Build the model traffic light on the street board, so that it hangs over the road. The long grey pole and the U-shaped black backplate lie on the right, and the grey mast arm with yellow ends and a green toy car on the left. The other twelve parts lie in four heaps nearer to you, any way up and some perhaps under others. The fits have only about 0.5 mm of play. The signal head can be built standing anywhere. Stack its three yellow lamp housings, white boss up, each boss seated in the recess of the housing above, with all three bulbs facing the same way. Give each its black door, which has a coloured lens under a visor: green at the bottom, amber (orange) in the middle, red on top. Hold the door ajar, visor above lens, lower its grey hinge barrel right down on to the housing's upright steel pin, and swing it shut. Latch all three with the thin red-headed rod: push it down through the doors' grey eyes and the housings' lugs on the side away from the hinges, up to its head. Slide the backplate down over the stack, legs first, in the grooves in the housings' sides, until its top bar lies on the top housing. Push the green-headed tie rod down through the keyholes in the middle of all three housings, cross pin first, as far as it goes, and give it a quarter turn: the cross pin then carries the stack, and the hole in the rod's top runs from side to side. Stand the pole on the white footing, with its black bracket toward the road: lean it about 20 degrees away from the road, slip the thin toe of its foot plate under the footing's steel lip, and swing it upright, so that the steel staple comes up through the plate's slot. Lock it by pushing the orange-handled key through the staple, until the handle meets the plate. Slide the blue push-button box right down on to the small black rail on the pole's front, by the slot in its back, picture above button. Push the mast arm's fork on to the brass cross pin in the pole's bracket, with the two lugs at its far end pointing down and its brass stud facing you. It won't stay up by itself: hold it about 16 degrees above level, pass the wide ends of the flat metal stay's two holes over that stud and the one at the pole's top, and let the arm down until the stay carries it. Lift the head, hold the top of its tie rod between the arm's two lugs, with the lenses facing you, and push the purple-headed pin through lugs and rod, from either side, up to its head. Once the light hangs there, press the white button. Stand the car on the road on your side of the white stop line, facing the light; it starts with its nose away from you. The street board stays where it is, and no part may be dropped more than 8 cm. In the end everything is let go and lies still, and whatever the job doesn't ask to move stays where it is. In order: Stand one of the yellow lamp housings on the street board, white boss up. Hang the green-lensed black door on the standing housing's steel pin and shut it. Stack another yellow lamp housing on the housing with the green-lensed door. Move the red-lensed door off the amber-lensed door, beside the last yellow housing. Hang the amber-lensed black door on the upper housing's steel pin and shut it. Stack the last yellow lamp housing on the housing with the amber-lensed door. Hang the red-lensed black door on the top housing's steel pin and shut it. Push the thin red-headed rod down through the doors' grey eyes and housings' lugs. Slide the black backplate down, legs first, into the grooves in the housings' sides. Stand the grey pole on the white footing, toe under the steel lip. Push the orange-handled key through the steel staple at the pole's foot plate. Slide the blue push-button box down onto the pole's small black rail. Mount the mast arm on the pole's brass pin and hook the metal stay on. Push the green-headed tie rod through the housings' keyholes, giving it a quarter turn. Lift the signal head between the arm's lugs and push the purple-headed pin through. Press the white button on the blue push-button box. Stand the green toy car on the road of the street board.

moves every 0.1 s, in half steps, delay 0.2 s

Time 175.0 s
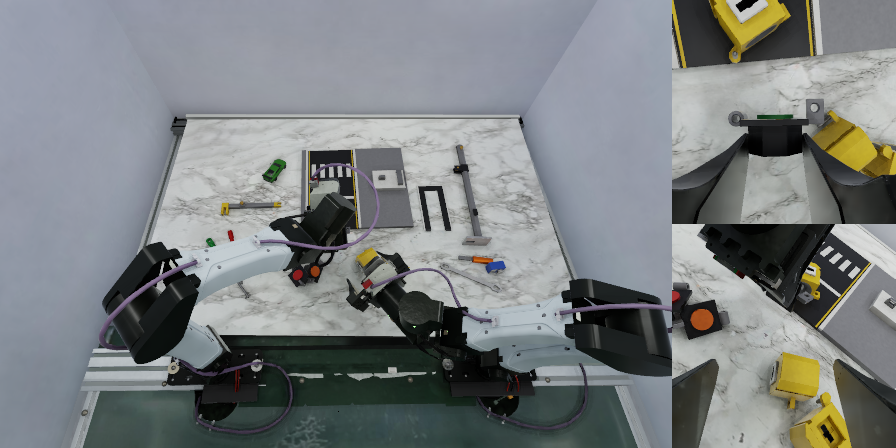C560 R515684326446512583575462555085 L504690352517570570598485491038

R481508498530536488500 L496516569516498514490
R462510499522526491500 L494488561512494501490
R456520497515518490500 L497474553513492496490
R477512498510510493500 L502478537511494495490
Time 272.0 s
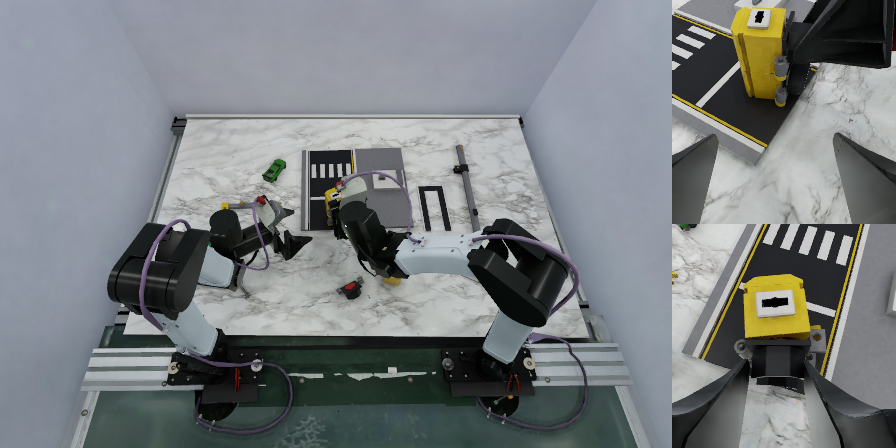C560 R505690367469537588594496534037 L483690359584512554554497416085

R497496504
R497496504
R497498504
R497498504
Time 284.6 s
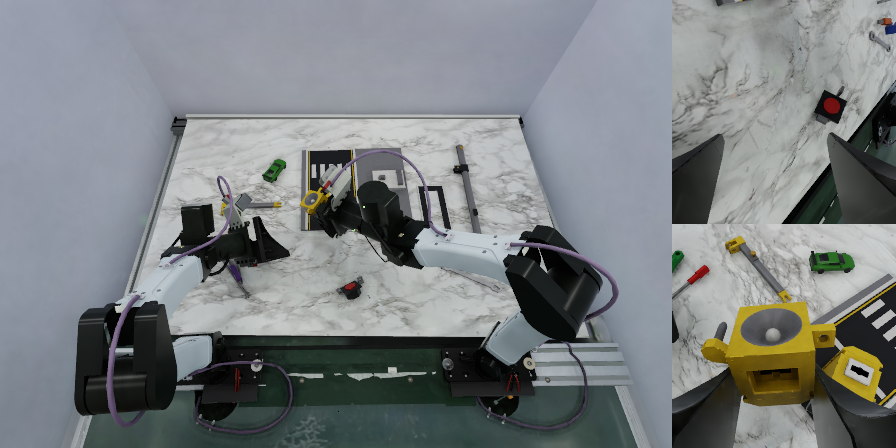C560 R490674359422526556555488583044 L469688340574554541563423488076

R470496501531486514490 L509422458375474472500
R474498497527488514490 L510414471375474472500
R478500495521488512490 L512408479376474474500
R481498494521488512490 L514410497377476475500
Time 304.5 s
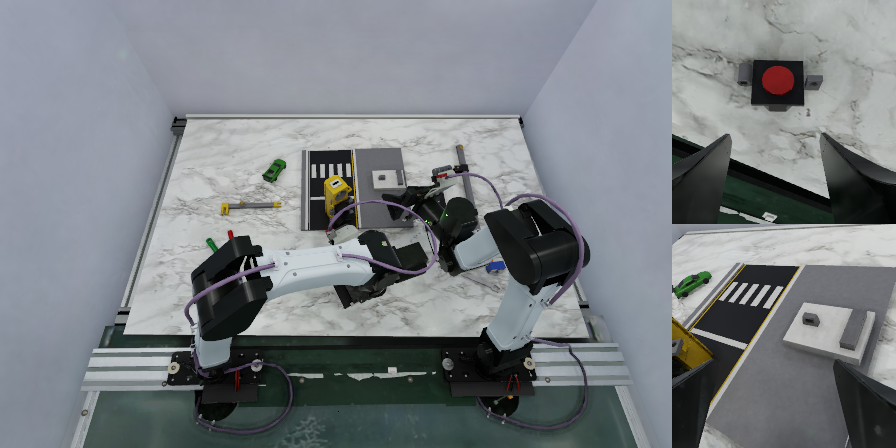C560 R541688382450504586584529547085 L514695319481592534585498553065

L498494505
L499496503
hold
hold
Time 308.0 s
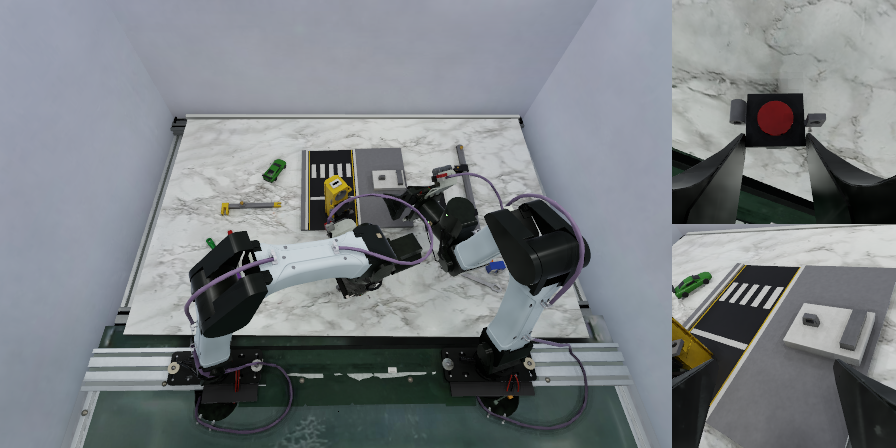C560 R541688382450504586584529547085 L511696322480592534586501550043

L504488500
hold
L499506498
L500506500
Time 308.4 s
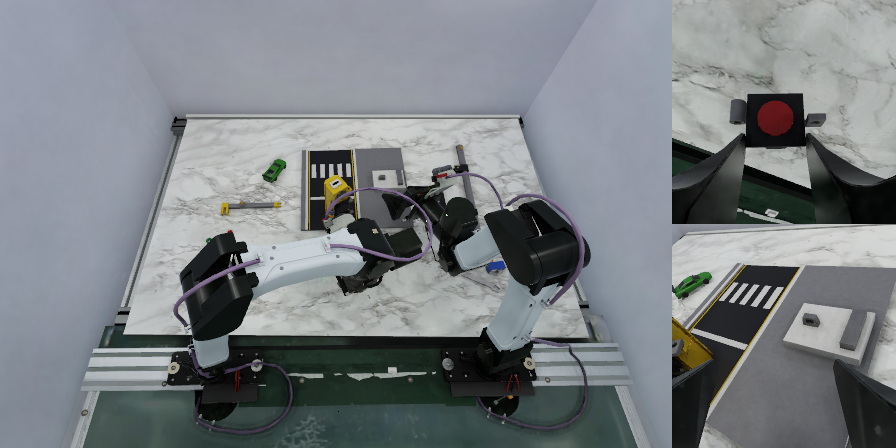C560 R541688382450504586584529547085 L512691323483592535586497550043

L498506501
L498506501
L498506501
L500506500
L498506501
L498506501
L498506501
L509496496493498481490
L520488490485496460490
L521476492478494431490
L524456504472492407490
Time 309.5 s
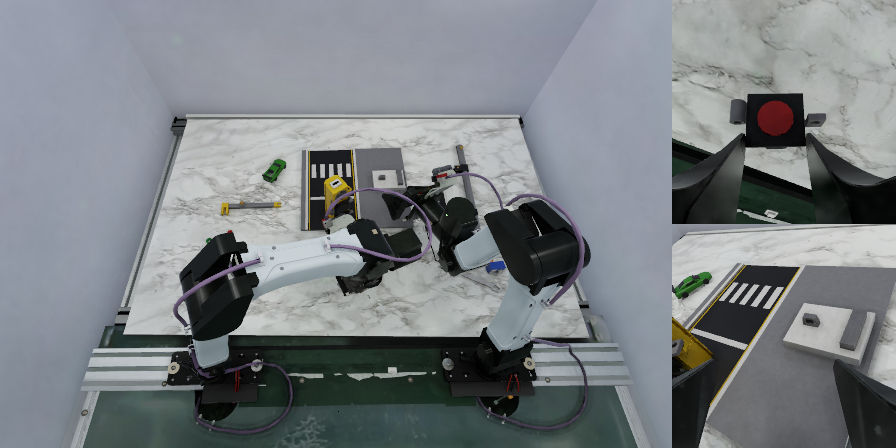C560 R541688382450504586584529547085 L512693322485593533586496551043

L527446518476496392490
L537446526481504387490
R505504473510498480484 L550448538491516386490
R510506444518498460484 L557444548499524385490
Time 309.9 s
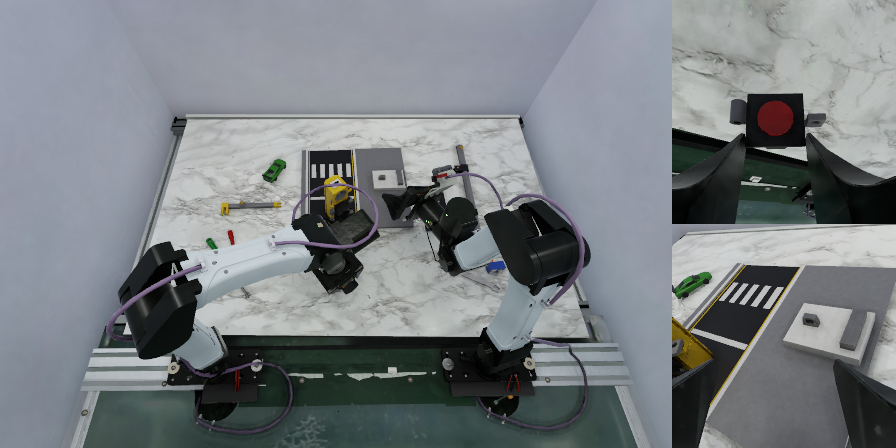C560 R541688382450504586584529547085 L507690324520596522571471563043

R510514397525494432488 L553442568512530387490
R505514373532492415500 L544436581523532391490
R485516360538486404500 L528452589526530407490
R477524362541484396500 L514474589523526424490
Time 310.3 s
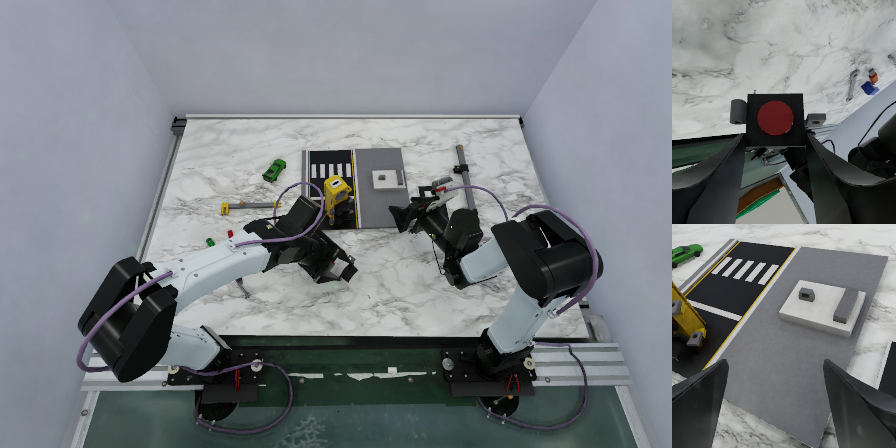C560 R543690368449509586586506550069 L507690333559578518551446566043

R459522384544482399500 L505506571513518454490
R448516403548480401500 L499522554505512473490
R430510429549478414500 L507506528507512483490
R423510442547476424500 L512486516510512484490
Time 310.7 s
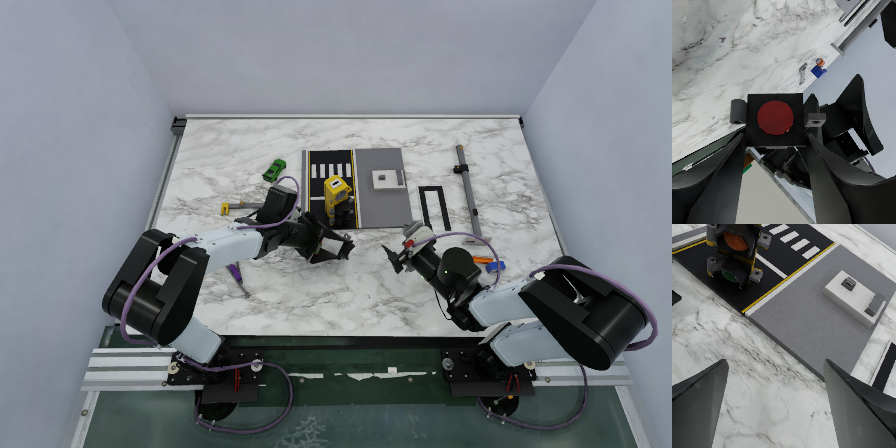C560 R534690346439513578569459560069 L505695345575564518538436567043

R422510462534478446500 L515468513516512483490
R417506480524480466500 L516462514516512483490
R439496498514490484500 L515466513515512486490
R462498505509496491500 L514466511515512486490
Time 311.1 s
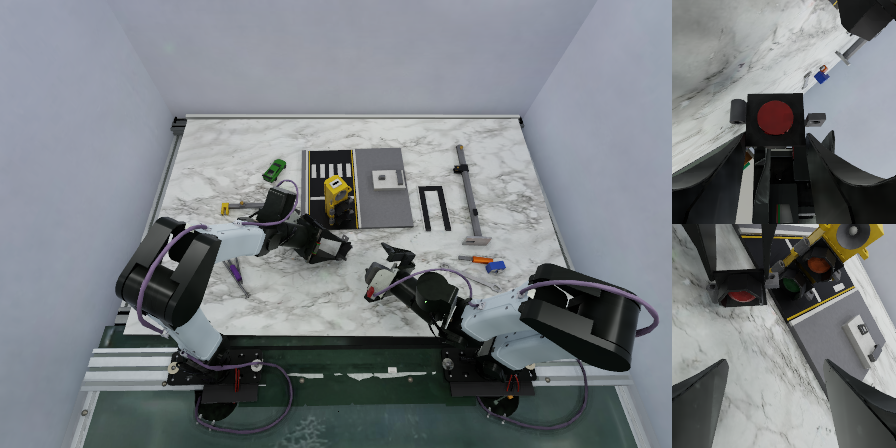C560 R522692336432519570542431559069 L505697346575564517538437568043

R480494505505500497500 L512470512514510487490
R483492506 L509478509509506491490
R483492506 L504488505505504496490
R483492506
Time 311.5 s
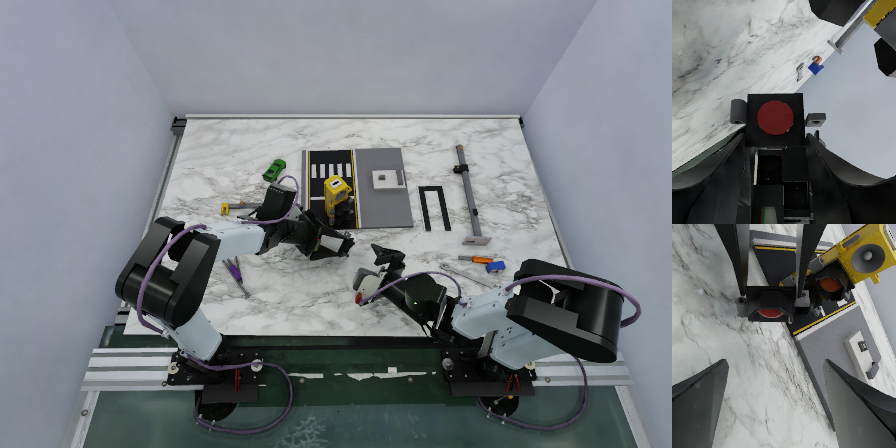C560 R520692336431520570539429559069 L506694347579559517537432563043

R484494503
R489498501 L499506498
R496498500 L499506498
L499506498
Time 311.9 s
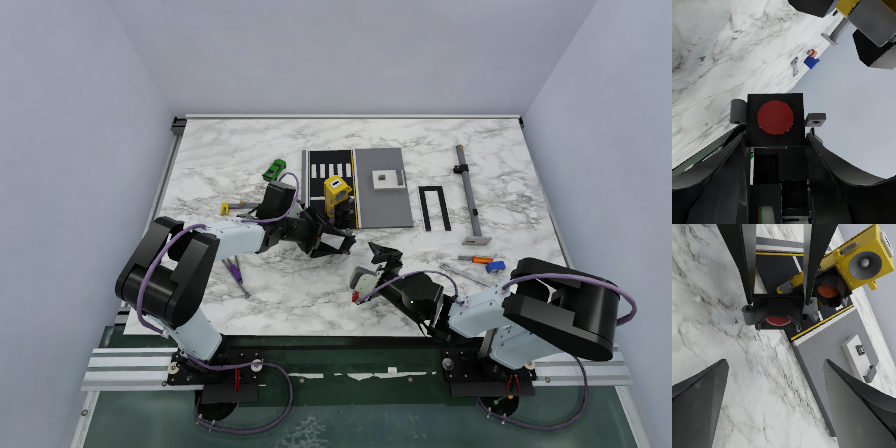C560 R518692336431520570538428558069 L507692347580558517537430561043

R499496503 L499506498
L497506499
L497504499
L499504498
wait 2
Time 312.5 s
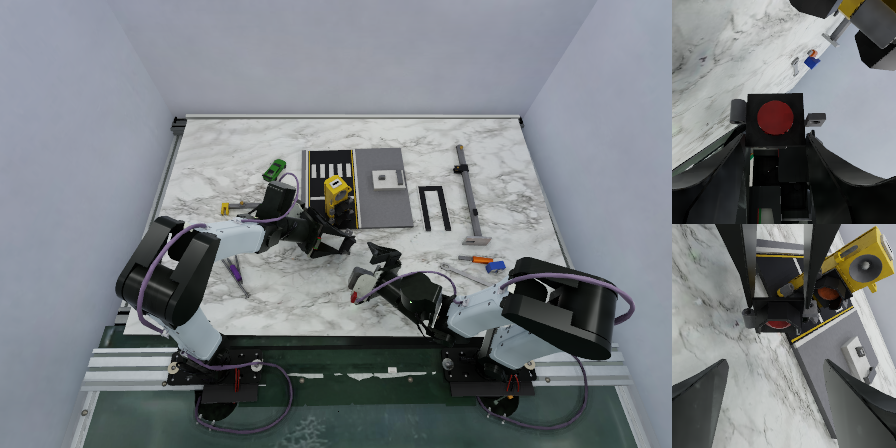C560 R517691336431519570539428558069 L507693347580558517537430561043

L497504499
R492498511503500501500
R481494520506500504500
R471502532505500502500
R466508535
R471508536
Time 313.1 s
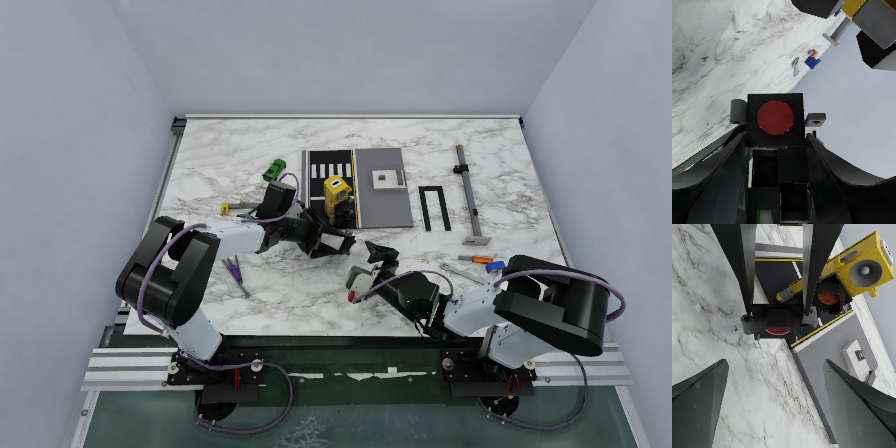C560 R515692338431518570539427557069 L507693347580558517537431562043

R473508531501500502500
R482502518
R491498509
hold
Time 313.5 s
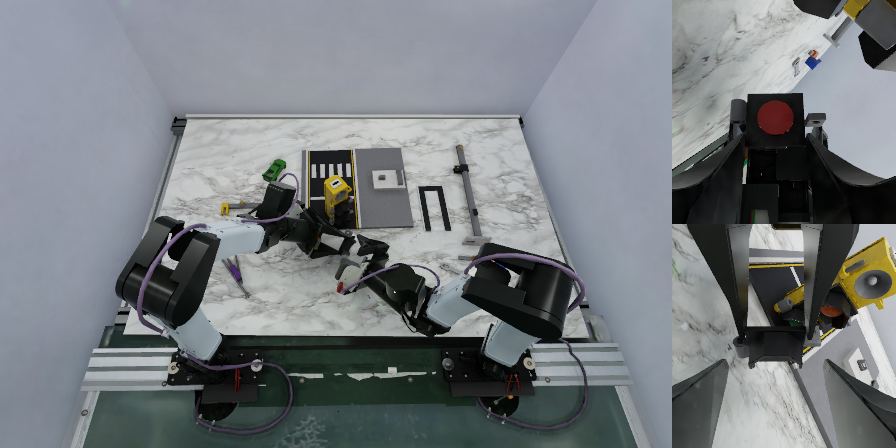C560 R511694344433517572540427555069 L507693347580558517538431562043

hold
hold
R500502500499496498460
R499502498499496498460
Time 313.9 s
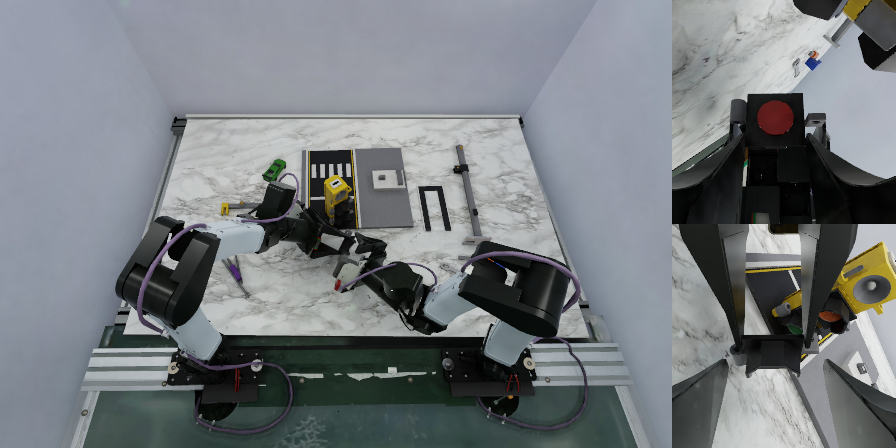C560 R510693344432517572540427555069 L507693347580558517538431562043

R499502498499498498460
R502498499500500500462
R503498501500500500462
R503498501500500500462
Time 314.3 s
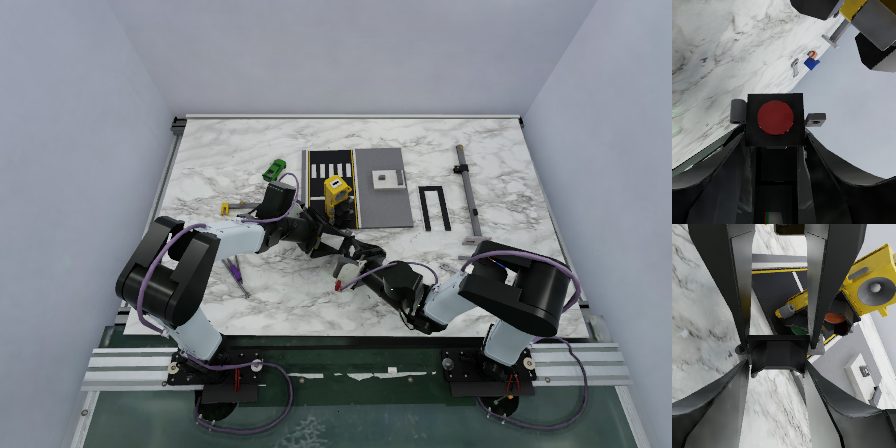C560 R510694344431518570539427556038 L507693348580558517537431562043

hold
hold
hold
hold
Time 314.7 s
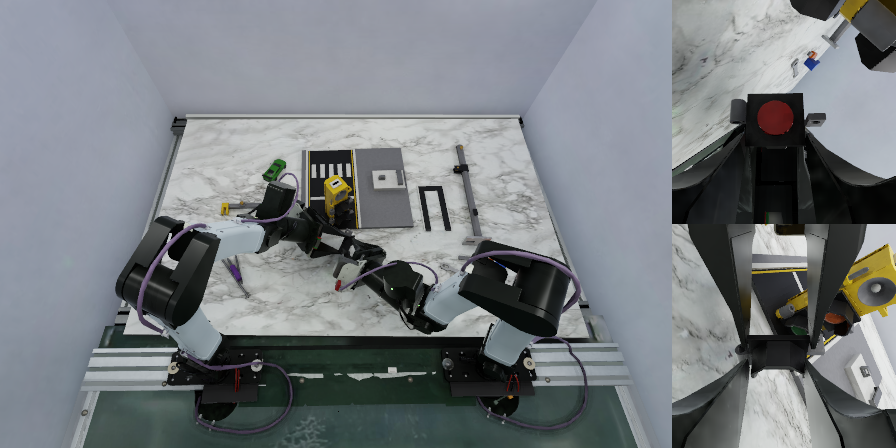C560 R510694344431518570539427557038 L507693348580558517537431562043

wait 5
L499502498500500500514
L499502498501500502514
L500502500501500502514
L501498502
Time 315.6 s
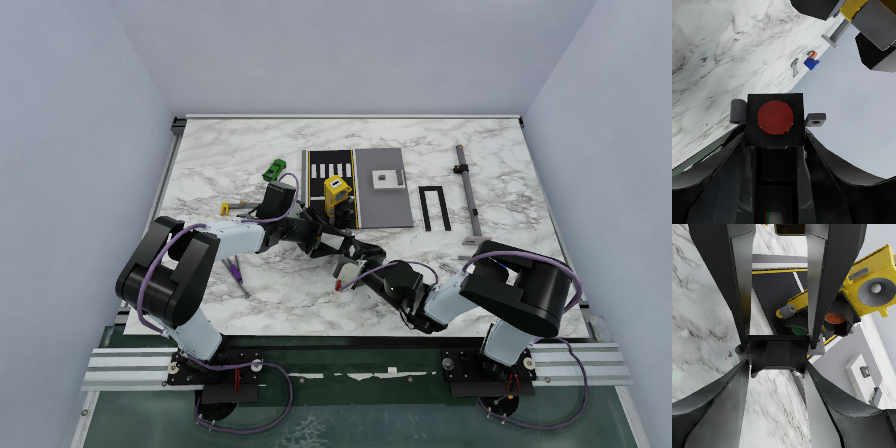C560 R510694344431518570539427556038 L506693347579558517537431562054

L502494504
L502494504
L487482500
L471470496
L456458492
L447448488
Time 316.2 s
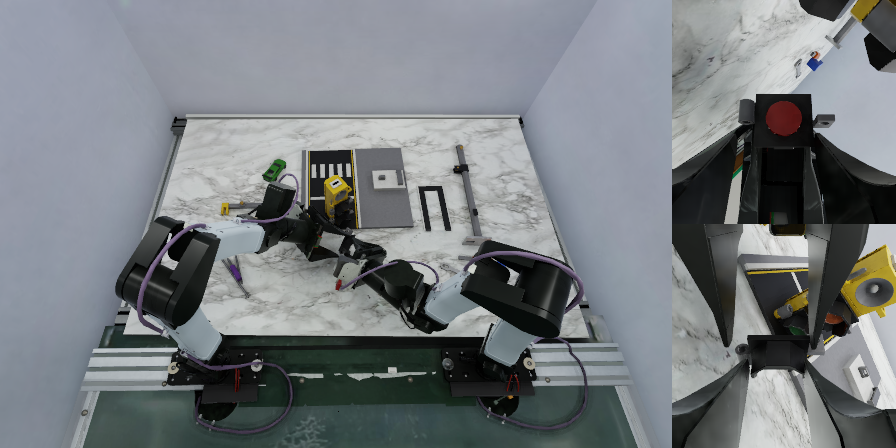C560 R510694344431518570538427557038 L505693347579559517538432562056

R513496509486522509490 L461442488525516497529
R525492519471540518490 L477440489547530497529
R526456534466558543490 L485430501575542499521
R513418545466568568490 L488416517596546500500
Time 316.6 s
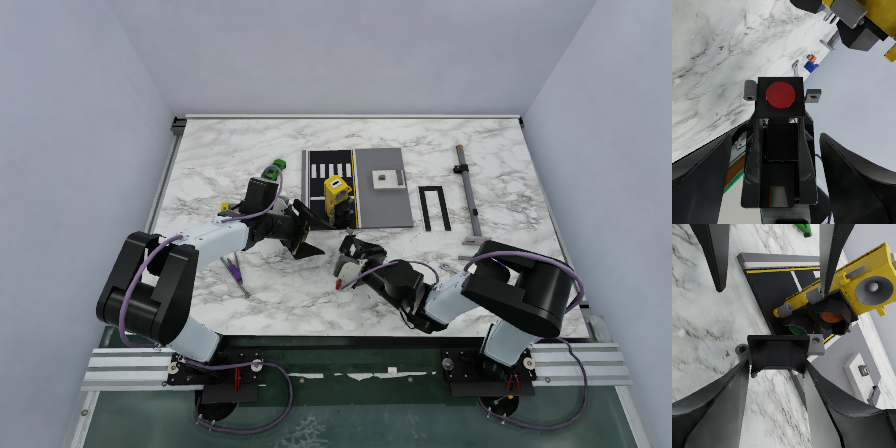C560 R512694345435519574543429556038 L497688347577560522540428557084

R499400547474568584490 L486408531609544500500
R495404545477566589490 L487402542616542501500
R495428540479558590490 L487406546622540503500
R492442539481554589490 L488412548623538507500
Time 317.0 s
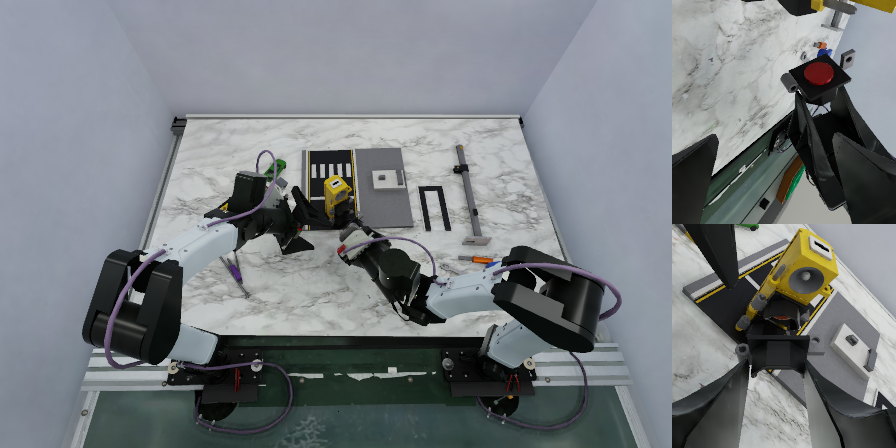C560 R512679352455508589578456544038 L493680349579553531551415516085

R484468541486542576490 L486420549625536510500
R474490544488534562490 L486430545626534512500
R471510550492518535490 L483446539626530517500
R473514555495510513490 L484454537627526518500
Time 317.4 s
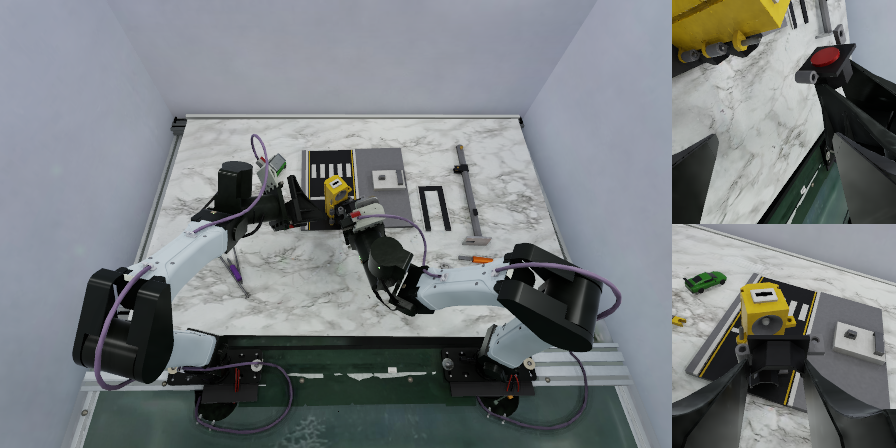C560 R510670358475500597596491525038 L490671356581539543555424465085

R481506543498504505490 L484458537629522522500
R485502529 L484456537631520523500
R486504513 L483466533622516523500
R484506508 L483476528615514522500
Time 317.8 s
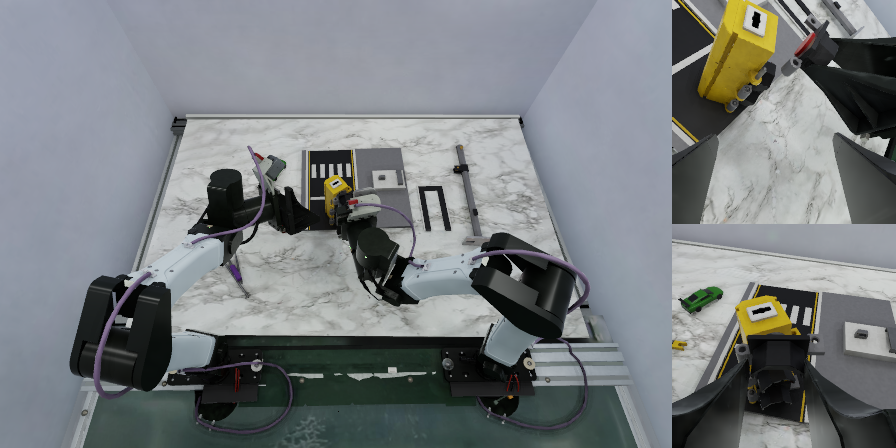C560 R509671364480500598598496520038 L486672359582525552557458430085

R484506508 L487512515575510517500
R484506508 L491546500538508510500
R484506508 L498526496520508504500
R489506505 L502502499516506501500
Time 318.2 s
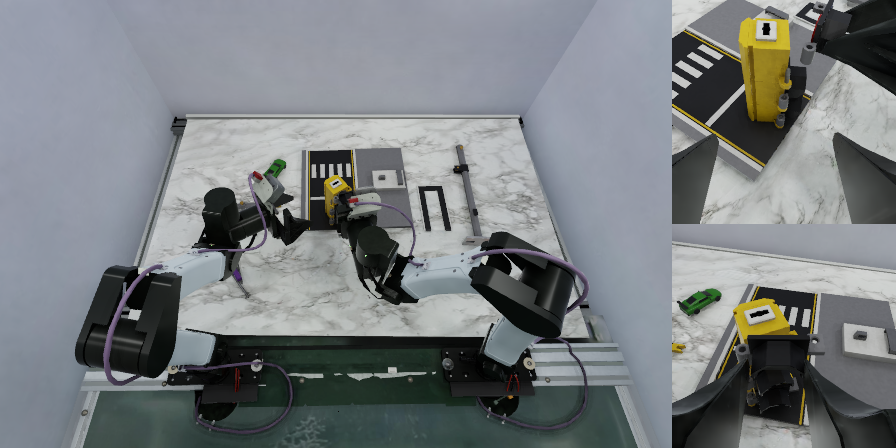C560 R508671364480500598598497520038 L483678361582515556557491419085

R495504503 L506476504517506498500
L508472503516506497500
L507476501513506496500
L507476501512506497500
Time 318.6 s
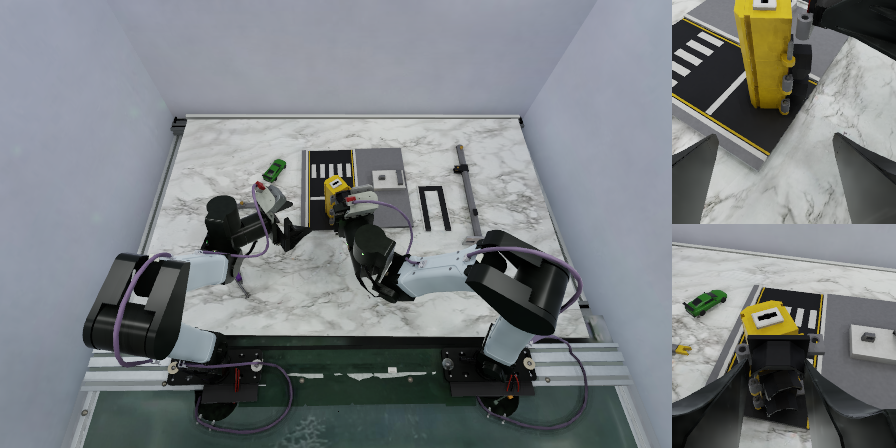C560 R507672365479500598598498521038 L483682360581516556557493418085

L506482499509506496500
L505490497504504498500
L504494498
hold
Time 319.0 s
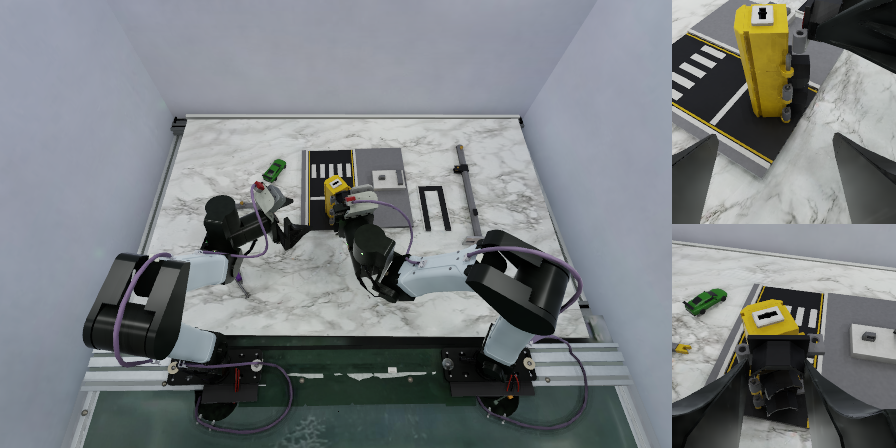C560 R507672365479501598598498521038 L483679361583512555555497417085

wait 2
R498500505
R496502511
R496504515
R497506512
